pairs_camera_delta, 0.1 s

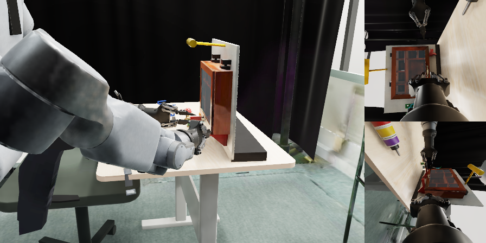R 80 29 927, 46 -13 88, 6 -98 -18, 0. L 36 -12 1089, 99 8 -8, -5 95 30, 22. Camera 406, 0 -95 -30

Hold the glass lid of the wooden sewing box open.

R: position x=-3 y=+3 z=+3 rotation rx=-0.1 ry=-0.1 rz=+0.1 | L: grip=-1
